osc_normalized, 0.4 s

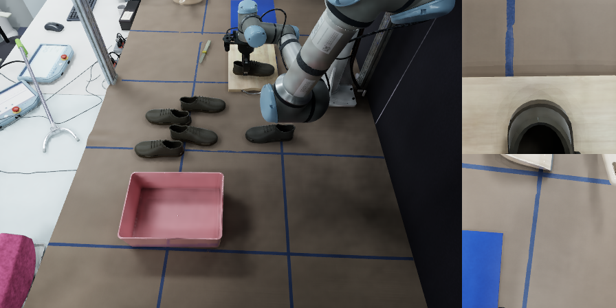R 391 -834 201, 2 -2 -100, 10 -100 2, 88. L 360 -49 46, 0 0 -100, 3 -100 0, 61. Camera 382 1123 1031, 2 -57 -82, -100 -3 -1

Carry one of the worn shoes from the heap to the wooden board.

[0.000, 0.000, 0.000, 0.000, 0.000, 0.000, -1.00, 0.001, -0.001, -0.049, 0.000, 0.000, 0.000, 0.51]
